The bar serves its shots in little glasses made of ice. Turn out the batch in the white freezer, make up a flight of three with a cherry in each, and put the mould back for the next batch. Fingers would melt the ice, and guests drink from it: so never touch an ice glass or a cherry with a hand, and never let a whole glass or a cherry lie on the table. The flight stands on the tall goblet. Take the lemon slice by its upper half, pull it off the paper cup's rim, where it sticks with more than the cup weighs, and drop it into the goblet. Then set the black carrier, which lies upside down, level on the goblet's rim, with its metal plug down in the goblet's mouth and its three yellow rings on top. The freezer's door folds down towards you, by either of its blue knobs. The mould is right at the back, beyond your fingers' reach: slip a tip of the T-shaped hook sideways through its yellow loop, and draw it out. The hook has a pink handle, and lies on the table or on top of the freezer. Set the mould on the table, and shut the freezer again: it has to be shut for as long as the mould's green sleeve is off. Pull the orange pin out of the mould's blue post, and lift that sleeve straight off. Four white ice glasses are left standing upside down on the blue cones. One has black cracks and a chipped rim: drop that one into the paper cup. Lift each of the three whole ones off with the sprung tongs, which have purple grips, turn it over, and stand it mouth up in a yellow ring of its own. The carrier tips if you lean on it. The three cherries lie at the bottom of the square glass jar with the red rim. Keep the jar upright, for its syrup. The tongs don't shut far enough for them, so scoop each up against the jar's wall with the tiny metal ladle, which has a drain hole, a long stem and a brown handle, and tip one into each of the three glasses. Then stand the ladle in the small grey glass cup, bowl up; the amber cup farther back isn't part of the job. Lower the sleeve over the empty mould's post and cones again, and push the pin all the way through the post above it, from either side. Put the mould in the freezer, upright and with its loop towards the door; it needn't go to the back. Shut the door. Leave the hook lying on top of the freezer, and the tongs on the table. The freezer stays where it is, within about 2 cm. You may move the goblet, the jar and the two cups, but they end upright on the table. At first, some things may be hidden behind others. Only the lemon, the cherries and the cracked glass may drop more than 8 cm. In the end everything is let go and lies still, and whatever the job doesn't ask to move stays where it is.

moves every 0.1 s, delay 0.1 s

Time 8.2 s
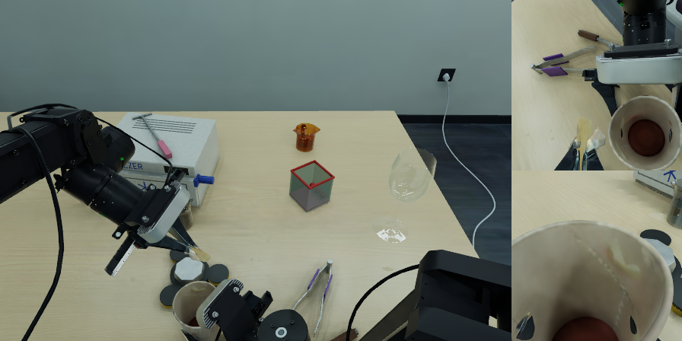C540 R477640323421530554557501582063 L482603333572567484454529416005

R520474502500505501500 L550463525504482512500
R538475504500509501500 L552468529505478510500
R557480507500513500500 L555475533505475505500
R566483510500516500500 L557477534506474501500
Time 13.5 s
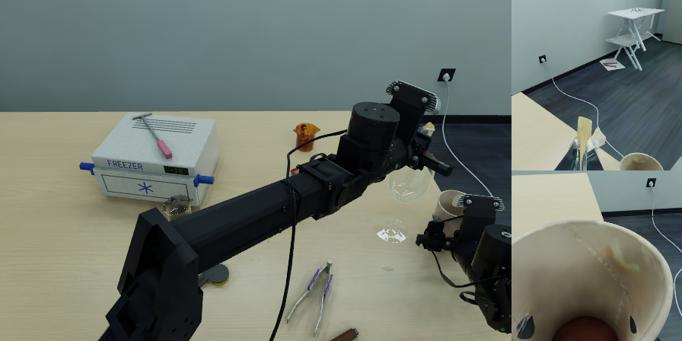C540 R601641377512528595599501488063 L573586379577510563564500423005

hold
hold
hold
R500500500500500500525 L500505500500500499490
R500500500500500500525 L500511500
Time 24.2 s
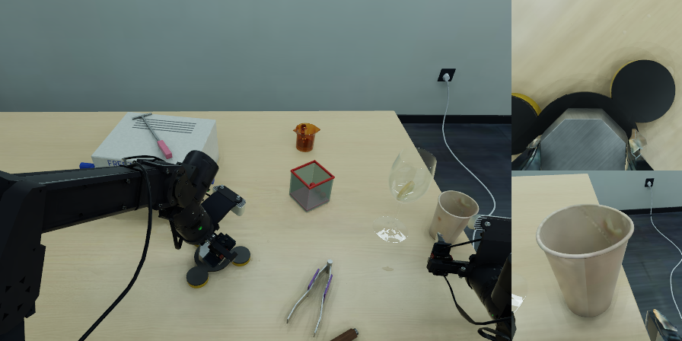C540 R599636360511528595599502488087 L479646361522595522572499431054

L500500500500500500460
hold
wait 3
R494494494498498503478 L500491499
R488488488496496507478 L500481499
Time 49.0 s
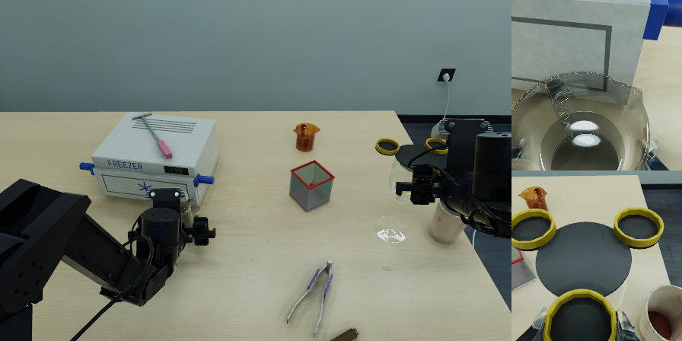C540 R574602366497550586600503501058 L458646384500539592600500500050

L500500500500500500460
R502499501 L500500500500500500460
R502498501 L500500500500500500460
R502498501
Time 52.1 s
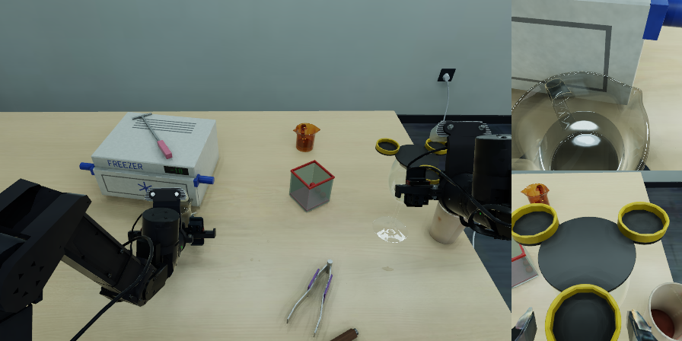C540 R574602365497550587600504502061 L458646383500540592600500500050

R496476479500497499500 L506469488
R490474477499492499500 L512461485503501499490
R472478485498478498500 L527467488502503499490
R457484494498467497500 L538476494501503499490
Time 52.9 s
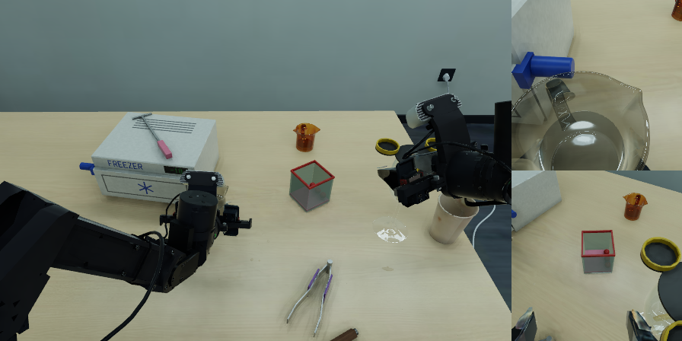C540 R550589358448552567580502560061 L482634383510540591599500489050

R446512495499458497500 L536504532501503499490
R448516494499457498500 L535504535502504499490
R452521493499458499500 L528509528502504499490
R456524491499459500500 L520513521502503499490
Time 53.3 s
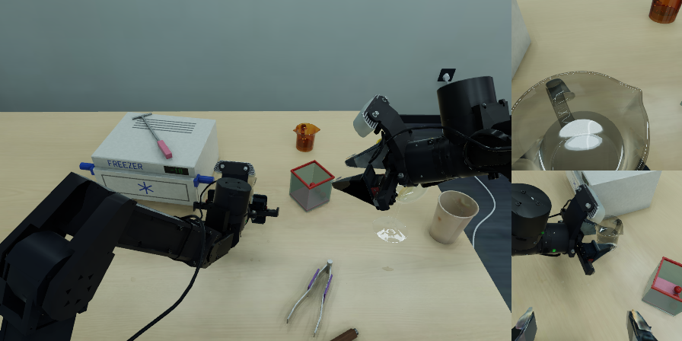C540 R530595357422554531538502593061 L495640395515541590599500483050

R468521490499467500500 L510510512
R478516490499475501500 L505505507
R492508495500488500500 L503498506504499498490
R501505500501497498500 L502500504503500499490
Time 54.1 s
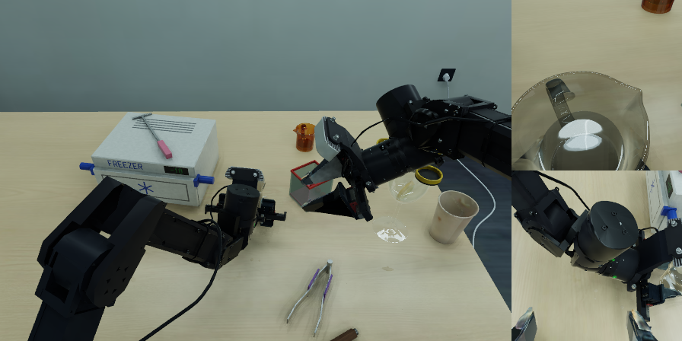C540 R520603355417556504505501600061 L497646398516540590598500482051

hold
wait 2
L500499501500499500532
L500499501500499500532
L500499501500499500527
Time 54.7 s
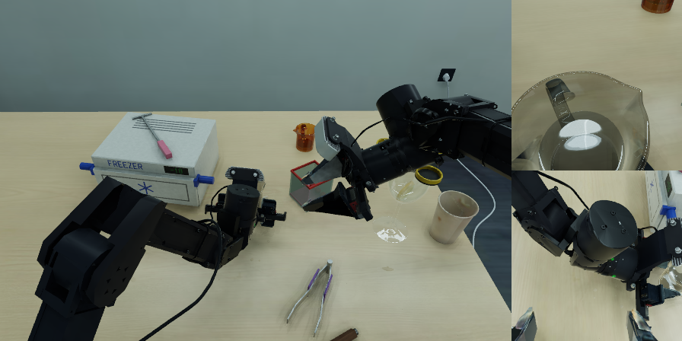C540 R520603355417556504506501600061 L497646398516540590598500482064

L500499500500500500509
hold
hold
hold
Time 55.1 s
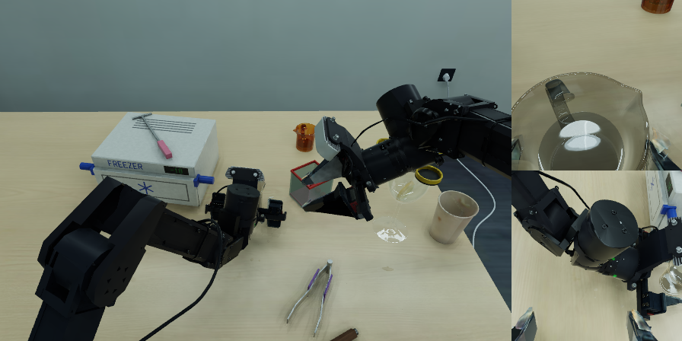C540 R520603355417556504506501600061 L497646398516540590598500482081

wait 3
L498496492
L496493483
L495485473
L494478468502498498500
L484469472500494493500
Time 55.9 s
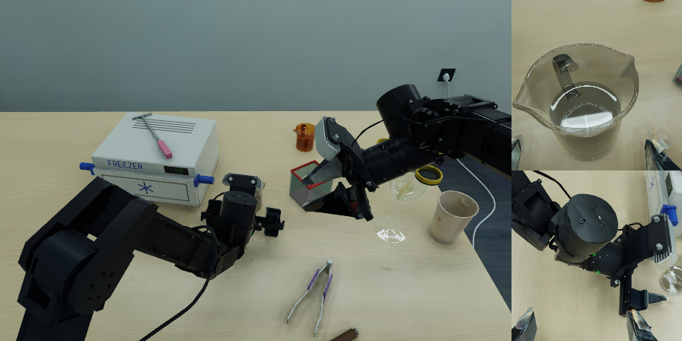C540 R520603355417556504506501600061 L495643388517542589598501481081

L474463478497491487500
L457458486494486481500
L445459490490483477500
L438465494488482475500
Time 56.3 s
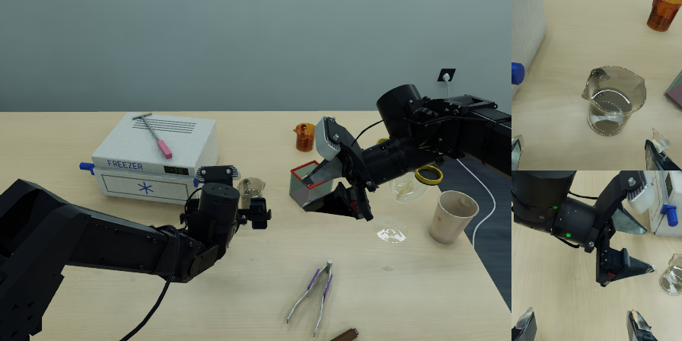C540 R520603355417556504506501600061 L482627381512543589598480496081

L437470496488482475500
L434480499487483475500
L433484503487483474500
L433488508488483474500
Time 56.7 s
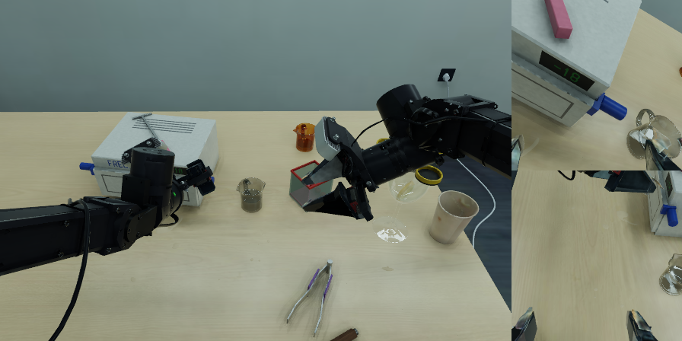C540 R520603355417556504506501600061 L456617381506552585585452523081

L433492512489484474500
L435499516489484474500
L437504520488484474500
L439512523487484473500
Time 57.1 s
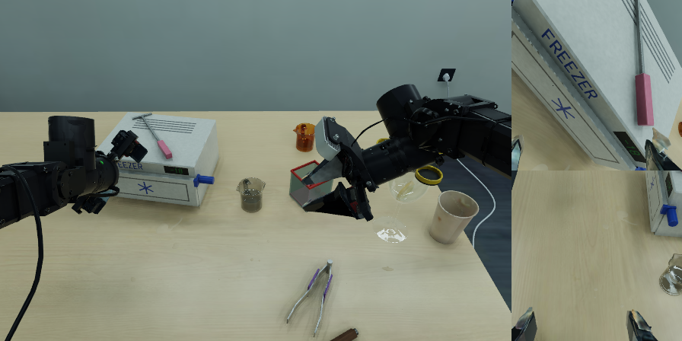C540 R520603355417556504506501600061 L429614387505560580557433547081

L442516526488485473500
L449520527489486474500
L457522527490487476500
L472518521492490481500
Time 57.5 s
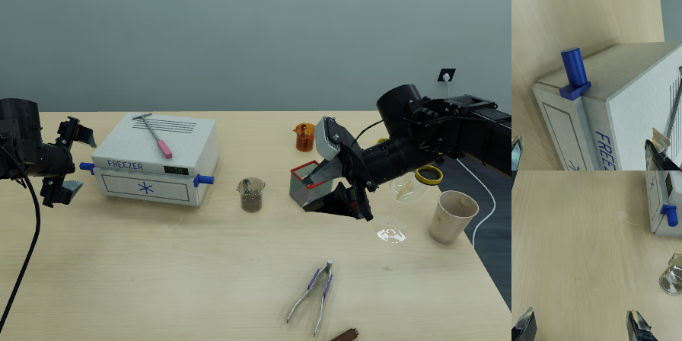C540 R520603355417556504506501600061 L406621398510568573523427565081

L485513515494493486500
L493505507497496493500
L495501502499498499500
L497500500
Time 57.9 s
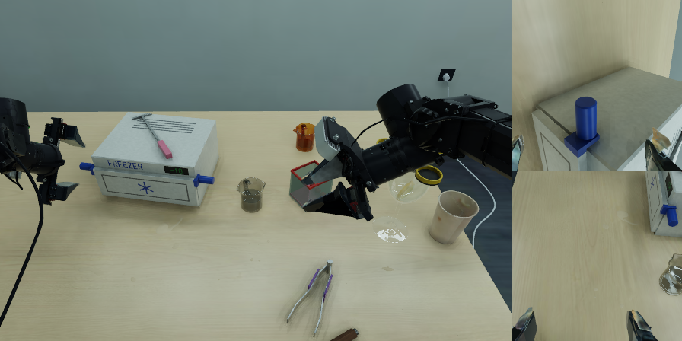C540 R520603355417556504506501600061 L403625402513570570511428569081

L498500500
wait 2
L498500500
L498500500
hold
L499504505
L500508509
L500512513
L502513515
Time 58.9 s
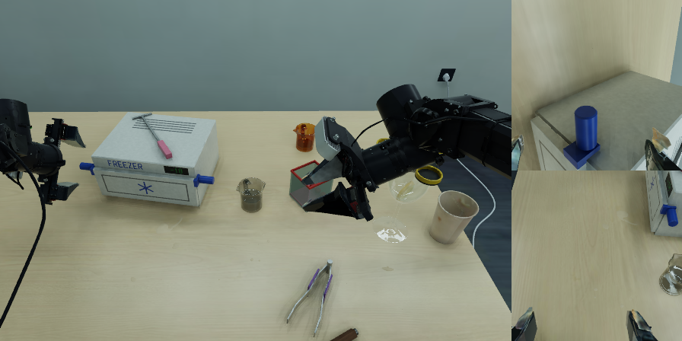C540 R520603355417556504506501600061 L402628404512570570511429569081

L503511514
L503509512
L501504507
L501500503
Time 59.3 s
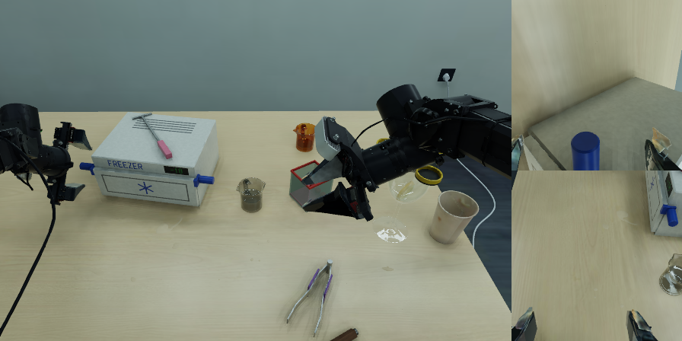C540 R520603355417556504506501600061 L402632408512570570512429569081

L501499502
L501498502
L501498502
L501499502
hold
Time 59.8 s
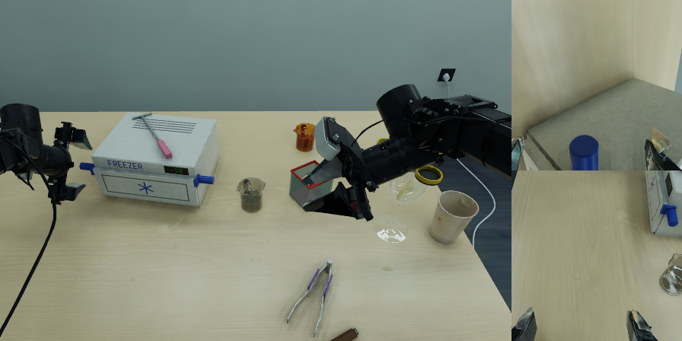C540 R520603355417556504506501600061 L402631408512570570512429569081

hold
L501500501500499500460
L501500501500499500460
L501500501501499499460
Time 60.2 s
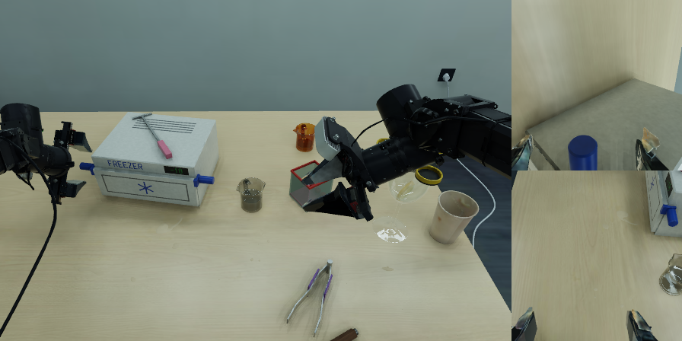C540 R520603355417556504506501600061 L402631408511570570511429569050

L501500501501500499461
L500500500500500500474
L500499500500500500488
L500499500500500500495
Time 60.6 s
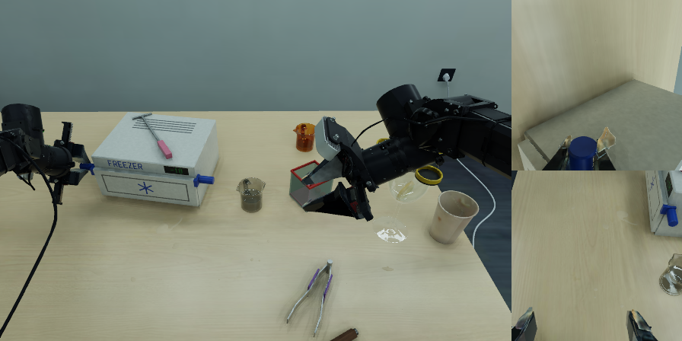C540 R520603355417556504506501600061 L402632408511570571511429569017

L501499500500500500495
L501499500500500500495
L501499500500500500505
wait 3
L499498491497500500500
L497498483493500501500
L496502472488500502500
L495505466486500502500
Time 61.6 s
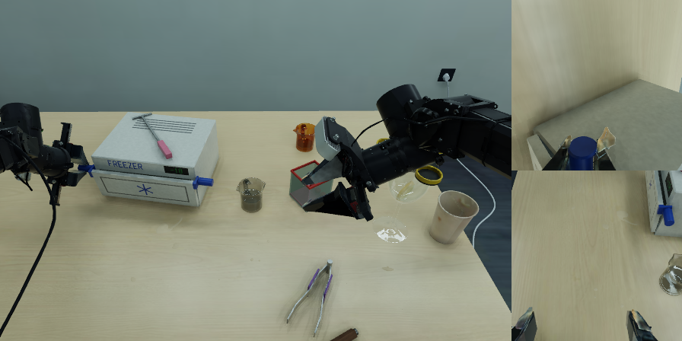C540 R520603355417556504506501600061 L402632404510575566512433574017

L495511465485500502500
L496515467485500501500
L497520472486500501500
L498525475485500501500
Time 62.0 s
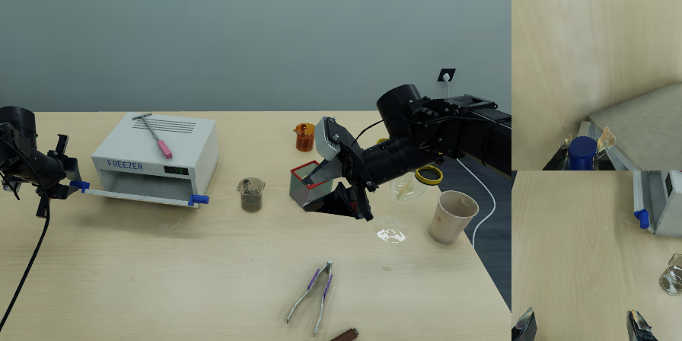C540 R520603355417556504506501600061 L400636395508584554514445583017

L499526480486500501500
L500527484486500501500
L500523489489500500500
L500518494492500500500
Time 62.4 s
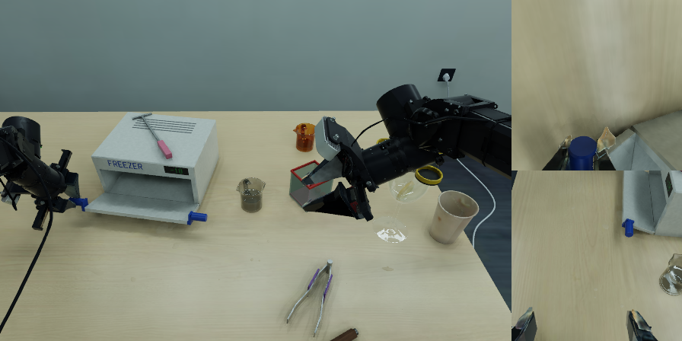C540 R520603355417556504506501600061 L399644389506592539515460591017

L500513497495500500500
L501510498496500500500
L501506499
L501504500
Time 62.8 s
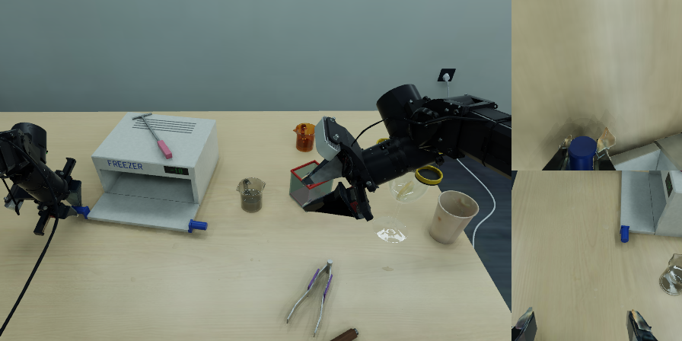C540 R520603355417556504506501600061 L399648388505594535515465592017

L501502500
L501502500
L501502500
hold
L501502500
hold
L501501500500500500524
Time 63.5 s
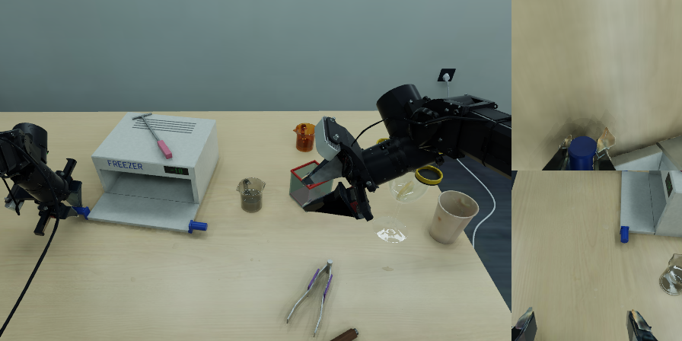C540 R520603355417556504506501600061 L399648388505594534515465593017

L501501500500500500524
L501501499499500499515
hold
L500500497
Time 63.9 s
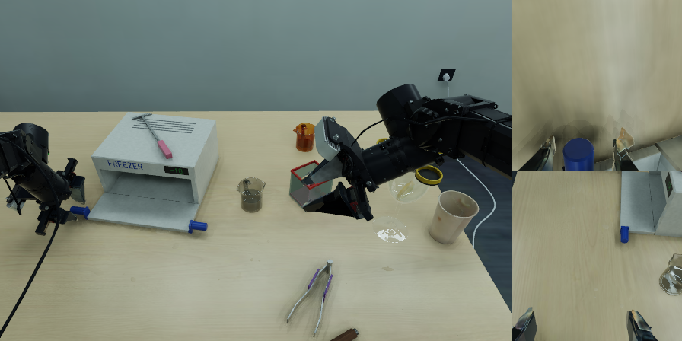C540 R520603355417556504506501600061 L399648389506594535515465592039

L499499497
L499499498
L500499498
L500500497
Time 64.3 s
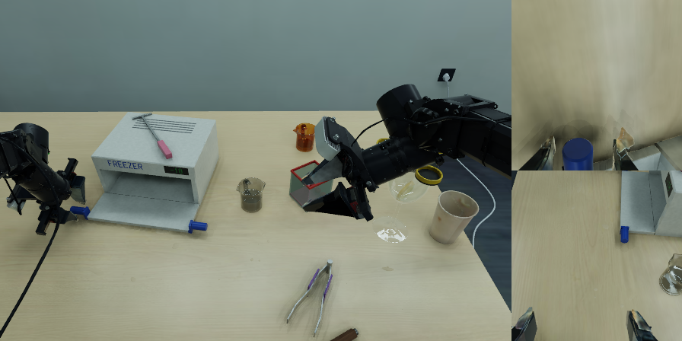C540 R520603355417556504506501600061 L399648389506594535515465592039

L499492494
L498484491
L500470489500501502500
L503458490502502505500
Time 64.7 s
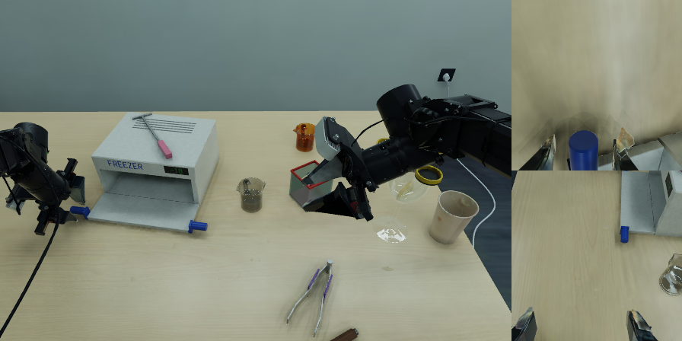C540 R520603355417556504506501600061 L400645387506594534515466593039

L514450497505508515500
L526447503506513523500
L541448509507518528500
L544452511508518530500
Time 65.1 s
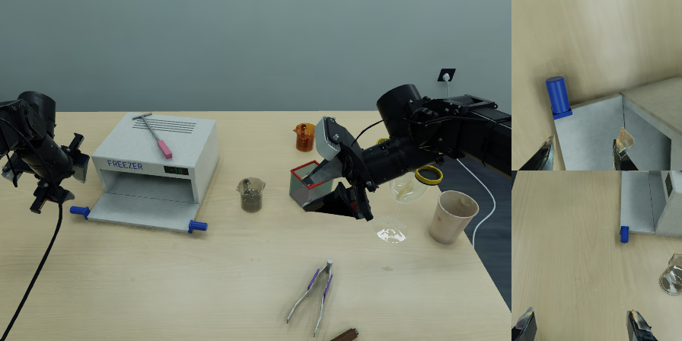C540 R520603355417556504506501600061 L410626389490591541537465586039

L545458514509517531500
L547462516510516531500
L551470518510516531500
L552474520511516532500
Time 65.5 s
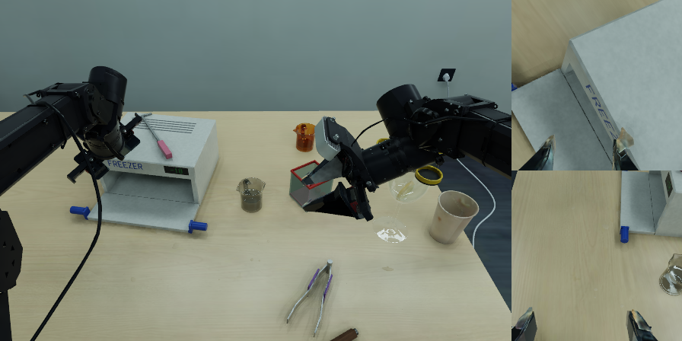C540 R520603355417556504506501600061 L431614396470578556568476569039

L547479520511514530500
L543487519510511528500
L528491513508507521500
L517492509506504516500
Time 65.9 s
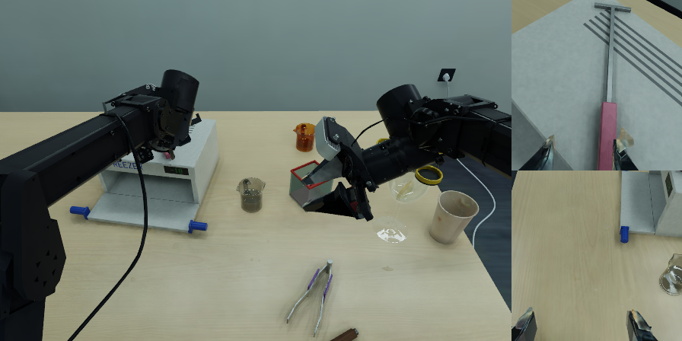C540 R520603355417556504506501600061 L450609404460559571585494553039

L506495503502502508500
L498499499499501503500
L496499498
L497499498
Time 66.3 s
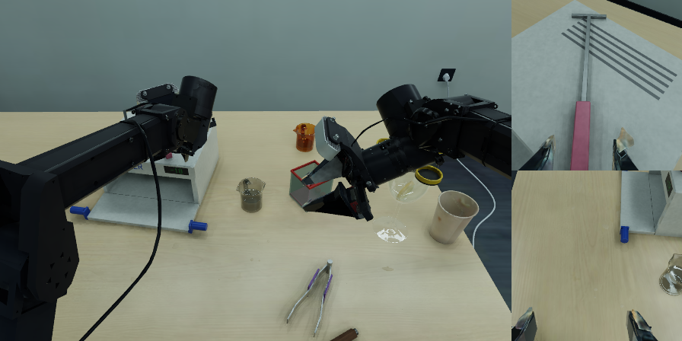C540 R520603355417556504506501600061 L452609405459555572586498551039

L497498498
L497498499
L497498499
L497498499
L497498499
L497498499
L497498499
L498498499
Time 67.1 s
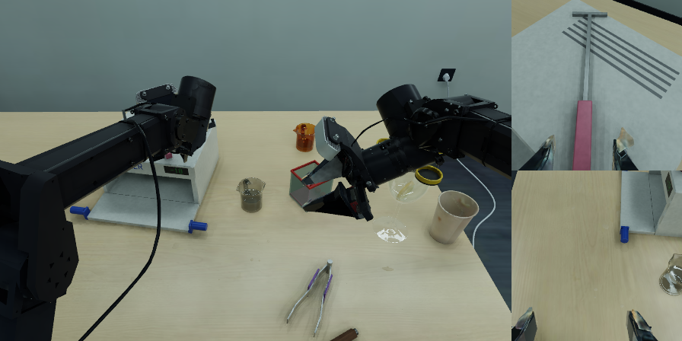C540 R520603355417556504506501600061 L452609405459556572586498550039

L499498499
L499498499
L499498499
L499498499
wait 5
L499507503
L497515506
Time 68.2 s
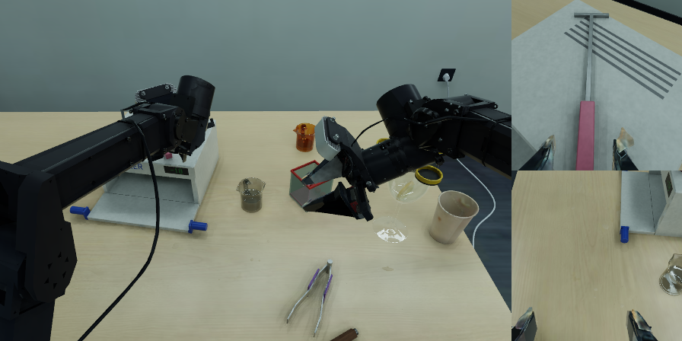C540 R520603355417556504506501600061 L451609404459556572586499551039

L495520511
L495524514
L495521515
L495516515
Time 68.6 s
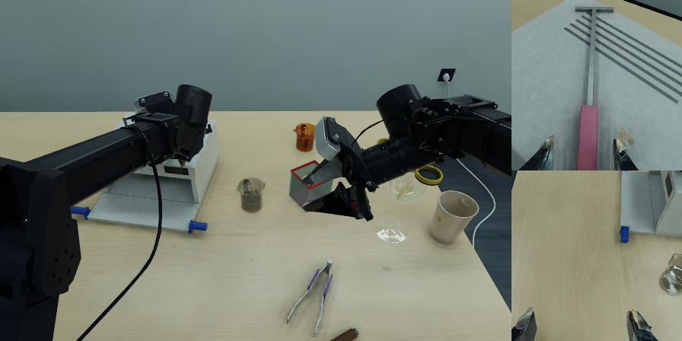C540 R520603355417556504506501600061 L448616408457556571586500552039

L499509511
L502504506
L504502503
L504502503
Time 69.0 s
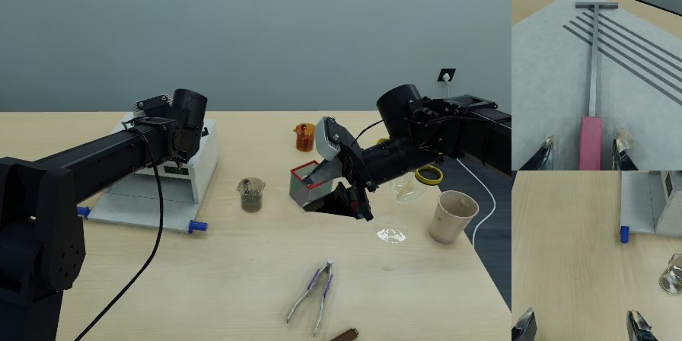C540 R520603355417556504506501600061 L447617410457556571586500552039

L504503503
L504503503
L504503503
L504503503
L504503503
L504503503
L503503502
L502502501
hold
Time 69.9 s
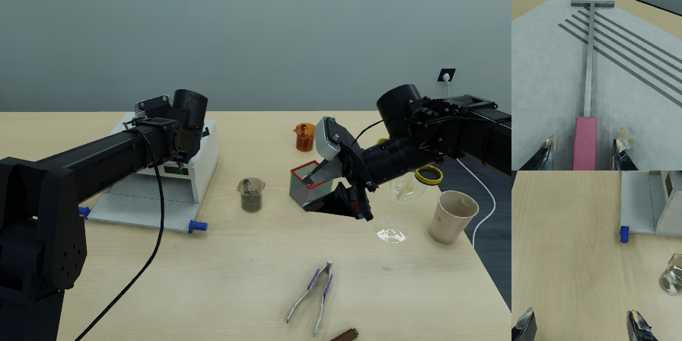C540 R520603355417556504506501600061 L447618410458556572586499551039

L501500500500500501461
L501500500500500501461
L500500500500500500475
L499500500500500500487
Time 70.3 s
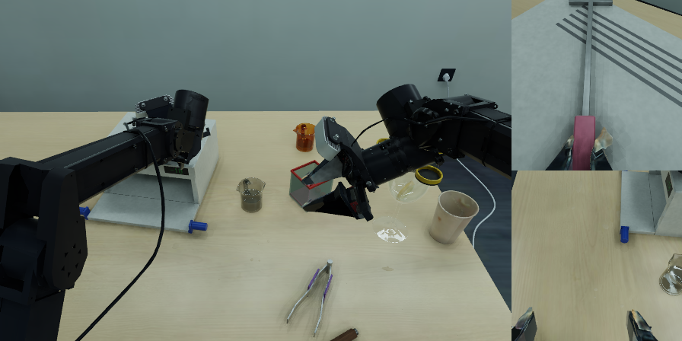C540 R520603355417556504506501600061 L448618410458556572586499551014

L500500500500500500487
L500500500500500500487
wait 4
L499490500
L499481500
L495480482501504501490
L490483463500508501490
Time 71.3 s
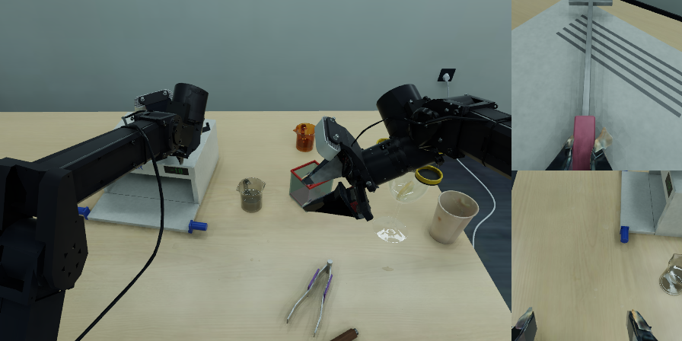C540 R520603355417556504506501600061 L448615408460556572587500549014

L483483450502512500490
L479482446504514500490
L474488444504516500490
L472492444503517500490
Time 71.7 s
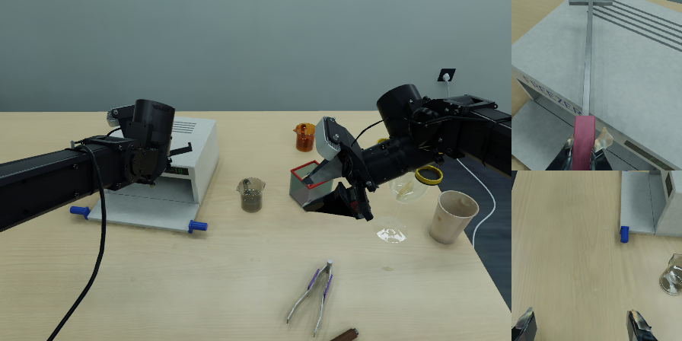C540 R520603355417556504506501600061 L440611385473556578594500533014

L471497445503518501490
L470502446503518501490
L469514450502518501490
L470524453502519501490
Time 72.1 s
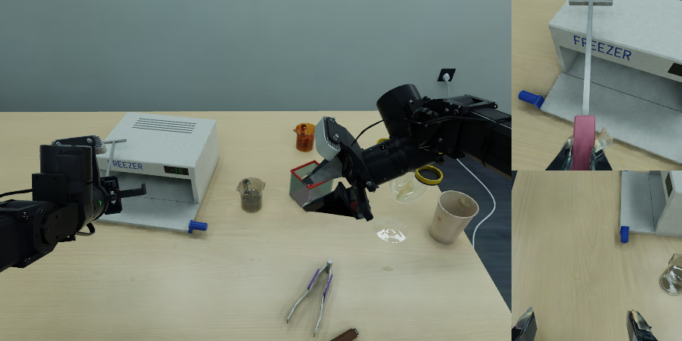C540 R520603355417556504506501600061 L427613363490555583599499513014

L477540466502520501490
L484551478502521501490
L495548495503519501490
L501539507504516501490
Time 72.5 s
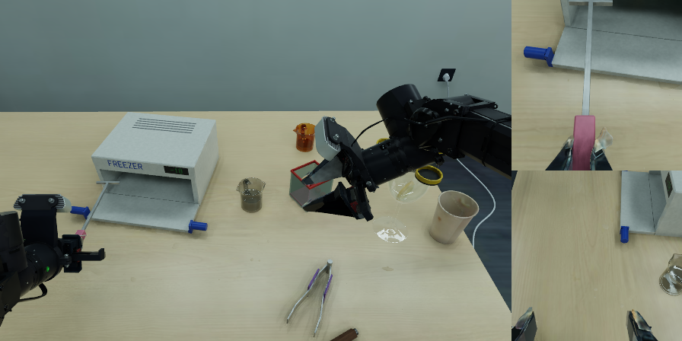C540 R520603355417556504506501600061 L419633352507557582600498493014

L505519522505510501490
L507507529505506501490
L506498535505502501490
L506497535504500501490
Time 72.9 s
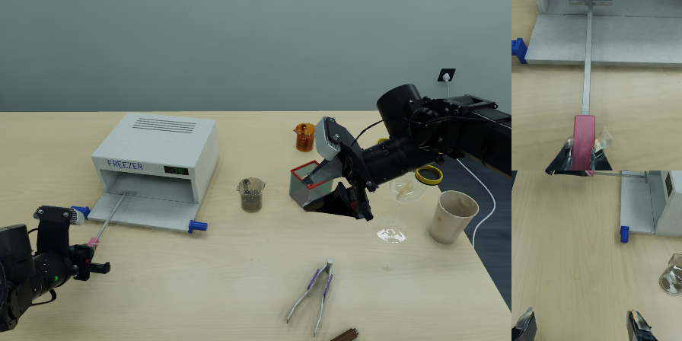C540 R520603355417556504506501600061 L420639361514554583599500483014

L505498535503499500490
L504499534503498499490
L503498530503498499490
L503498526
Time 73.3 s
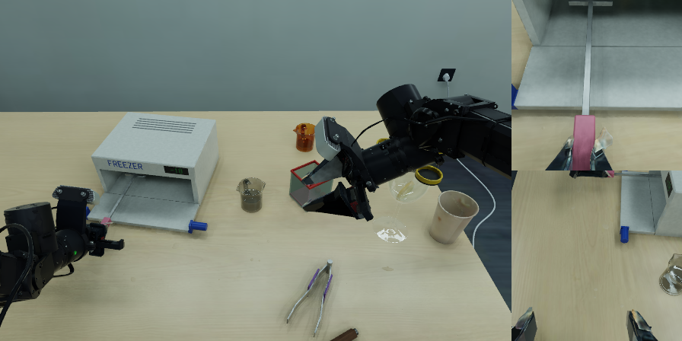C540 R520603355417556504506501600061 L422639374513552584599501484014

L503501512500500499490
L504505499497501499490
L503505496497501499490
L502503498
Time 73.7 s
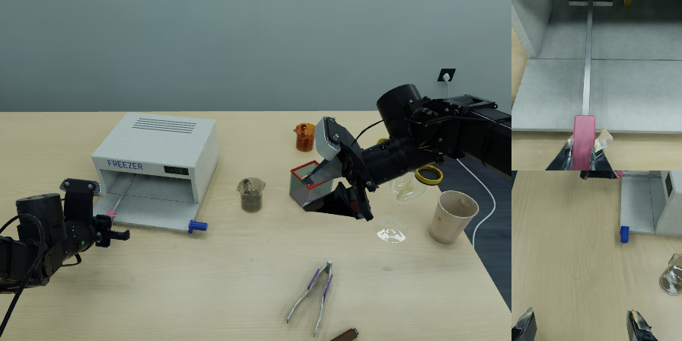C540 R520603355417556504506501600061 L422641376513554583599500484014

hold
L502499500
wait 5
L504500508
L506500515
